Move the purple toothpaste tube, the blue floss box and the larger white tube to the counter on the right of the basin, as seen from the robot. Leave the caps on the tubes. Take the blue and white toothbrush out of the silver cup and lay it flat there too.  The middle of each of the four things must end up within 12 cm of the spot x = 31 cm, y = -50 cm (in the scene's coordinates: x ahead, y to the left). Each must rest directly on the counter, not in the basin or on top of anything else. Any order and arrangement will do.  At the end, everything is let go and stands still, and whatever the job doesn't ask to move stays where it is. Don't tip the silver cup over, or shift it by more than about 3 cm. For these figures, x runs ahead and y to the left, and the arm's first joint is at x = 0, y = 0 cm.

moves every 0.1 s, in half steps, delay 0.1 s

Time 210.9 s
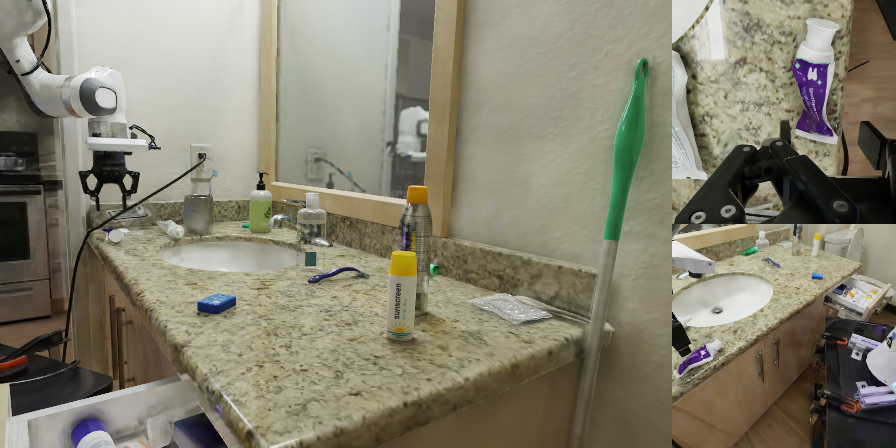C508 R356536538499600499417499444059e341413435

R503526500500496500500
R501548499500494500500
R501564501500492500500
R502566504503490500500
R500558506506490500500
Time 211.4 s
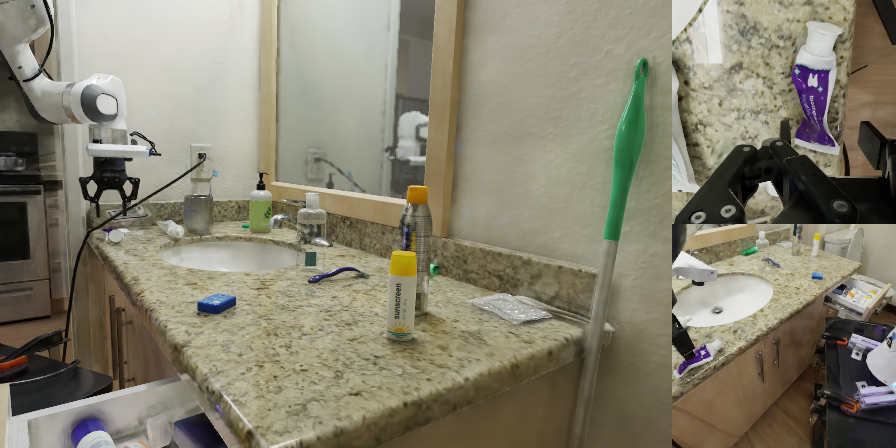C508 R356543537499600497418497443059e341415438

R500544506506490500500
R499532504506492500500
R500524503506492500500
R500522503506494500500
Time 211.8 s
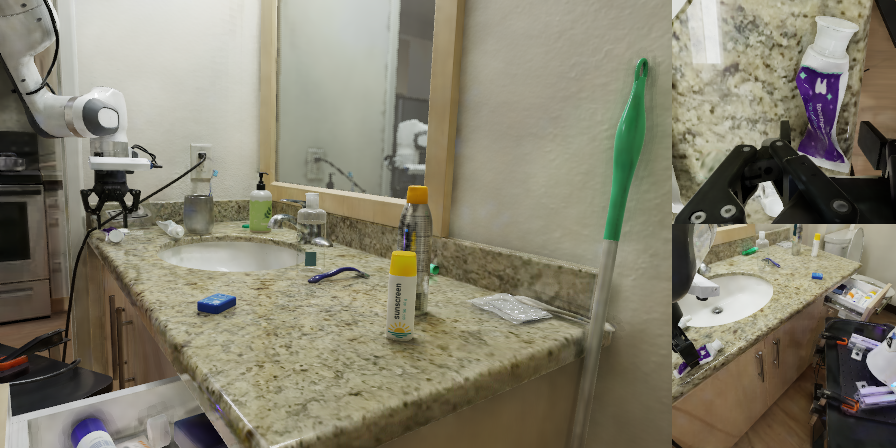C508 R356548538499600497419498442059e342417441

R500522503506494500500
R500518503506494500500
R500518503507494501500
R500518503507494501500
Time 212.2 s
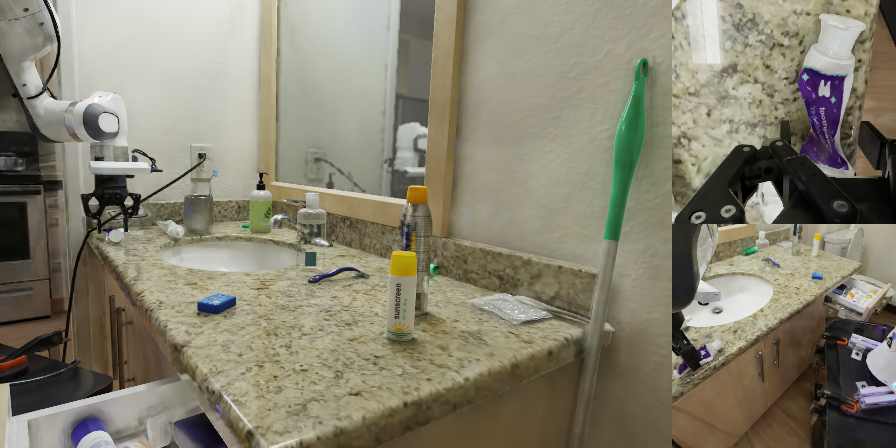C508 R356551538500600497419498441059e342418443

R499514501507496501500
R500510500504496501500
R499506499504496501500
R499504501504496501500
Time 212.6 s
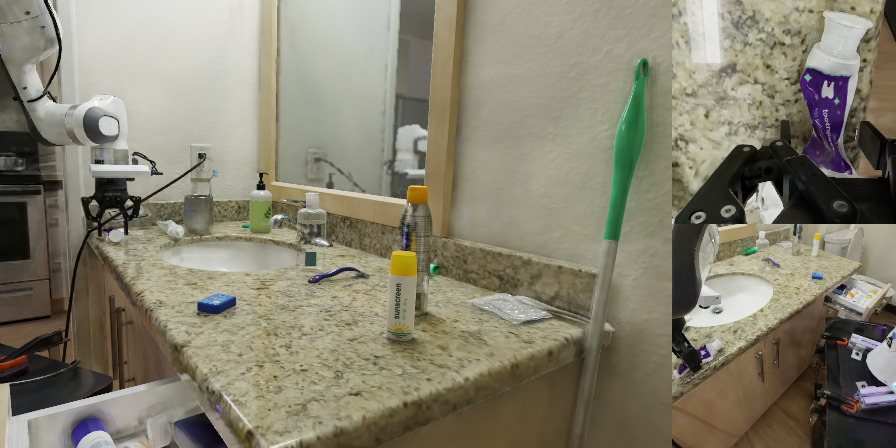C508 R356553538500600497419498441059e342419444

R499502501507496501500
R499502501507496501500
R499502501506496500460
R499502499504496501460
R499502499504496501460
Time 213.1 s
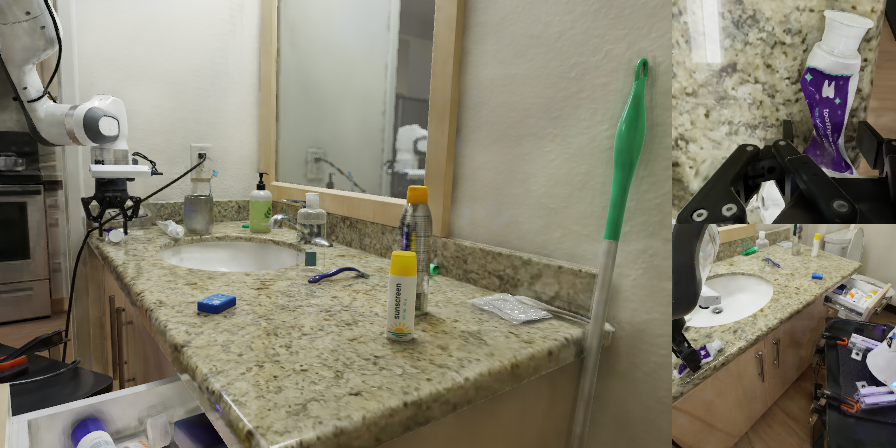C508 R356553538500600497419498441051e342419444

R499502499504496501460
R499502499504496501463
R499502499504496501472
R499502499504496501478
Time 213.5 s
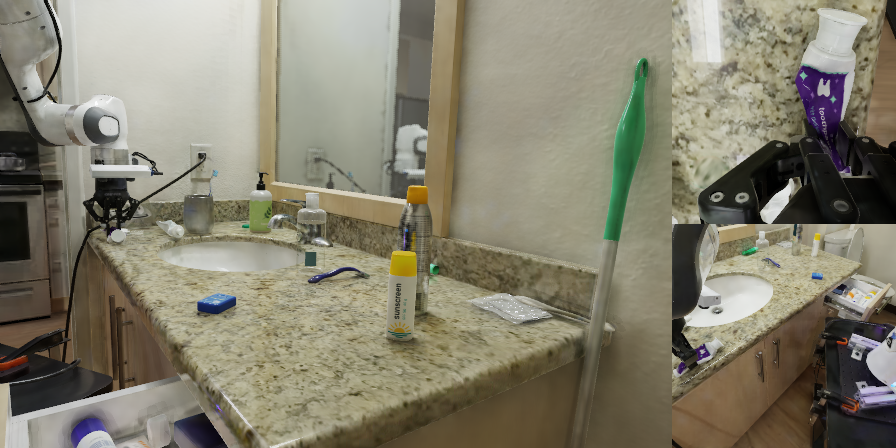C508 R356553538500600497420498441022e342419444

R500502497504496501478
R498502496504498501478
R498502493
R498502493
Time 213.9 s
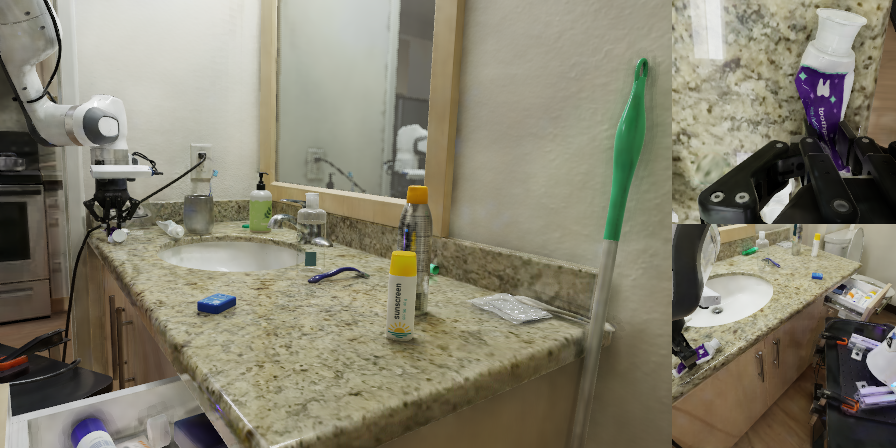C508 R356553539500600498420499440022e342419444

R498502493
R498502493
R498502493
R498502493
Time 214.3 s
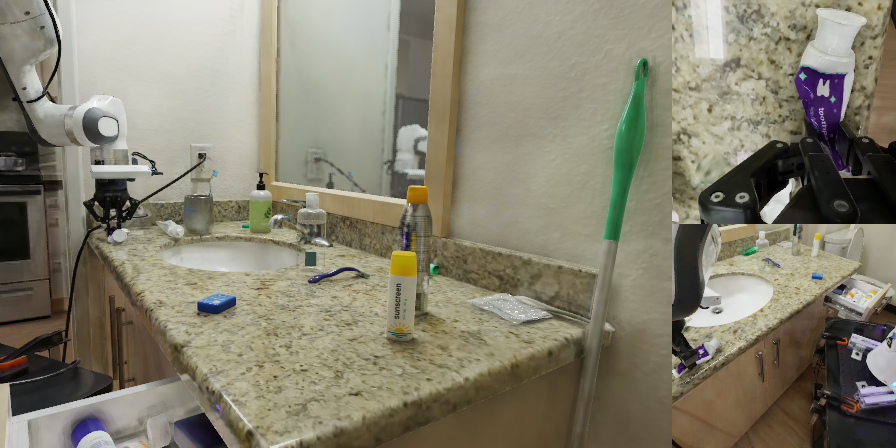C508 R356553539500600499420499440022e342419443

R498502493
R498502493
R498502493
R498502493
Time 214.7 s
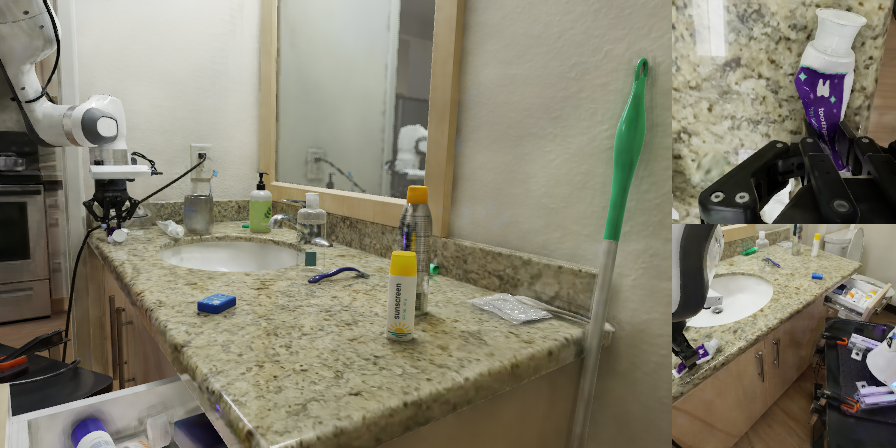C508 R356553539500600500421500439022e342418443

R498502493
R498502496
R498502496
R498502496
R498502496
R498502496
R498502496
R498502496
R498502496
R498502496
R498502496
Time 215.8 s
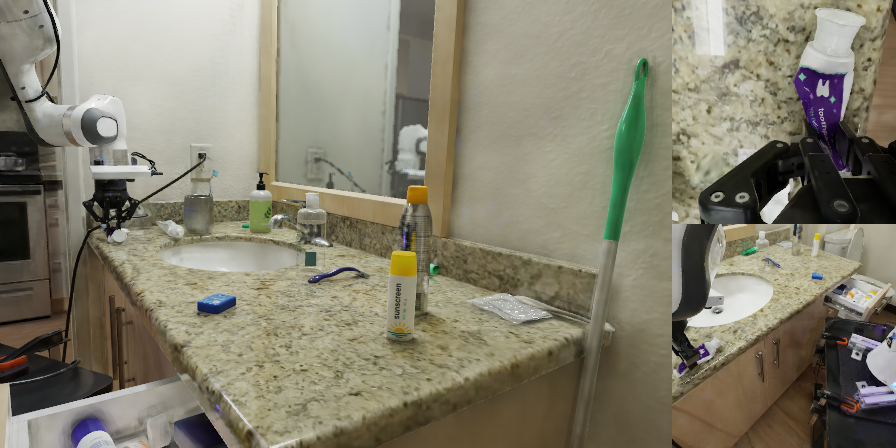C508 R356553538500600500420500439022e342418442

R498454496
R501406496
R522370482497508500490
R541340473500518500490
R561360461503522500490
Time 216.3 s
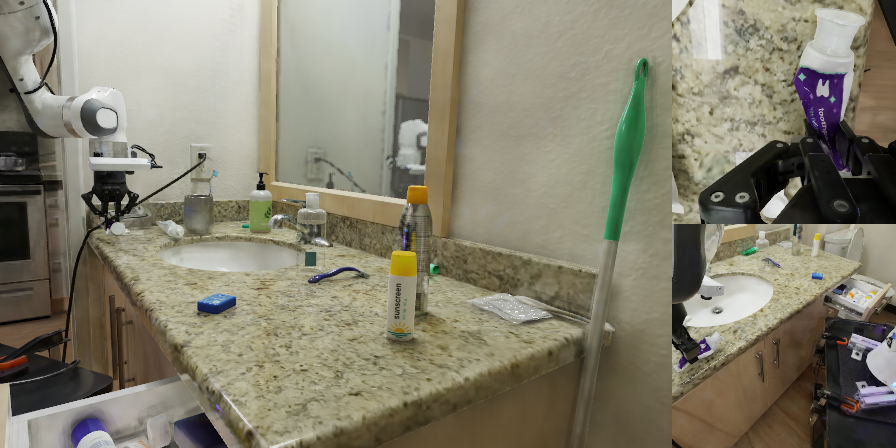C508 R358543535499600498419498441022e342415437

R573392450503524500490
R576426442501526499490
R556454454500520497490
R555468455501520499490
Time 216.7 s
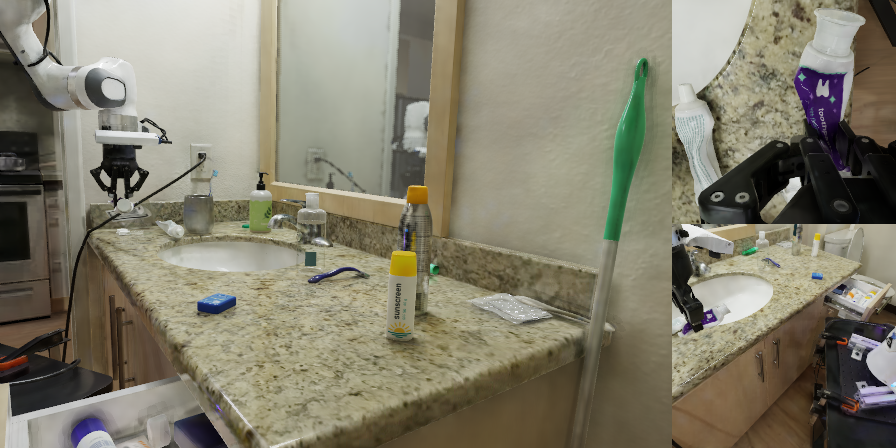C508 R369532527498600499414498449022e343410426

R558472455501520499490
R570472450503524497490
R559470462503520497490
R562470462503520497490
